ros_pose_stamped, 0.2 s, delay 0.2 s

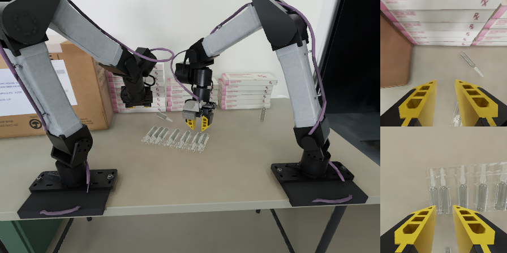R 207 -23 53, -23 9 -97, 38 93 0, 28. L 314 185 93, 66 7 -75, 9 -100 -1, 32. Camera -454 42 411, 88 -5 -47, -5 -100 0
right_pose: {position: {x: 0.2073, y: -0.0226, z: 0.0530}, orientation: {x: -0.191, y: -0.974, z: -0.024, w: 0.122}}
right_gripper: {position: 0.0281}
left_pose: {position: {x: 0.3137, y: 0.1851, z: 0.0929}, orientation: {x: -0.933, y: -0.042, z: -0.356, w: 0.019}}
left_gripper: {position: 0.0321}

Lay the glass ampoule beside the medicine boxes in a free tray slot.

right_pose: {position: {x: 0.2194, y: -0.0713, z: 0.1109}, orientation: {x: -0.333, y: -0.920, z: -0.068, w: 0.196}}
right_gripper: {position: 0.0360}
left_pose: {position: {x: 0.3136, y: 0.1849, z: 0.0930}, orientation: {x: -0.933, y: -0.041, z: -0.356, w: 0.018}}
left_gripper: {position: 0.0325}
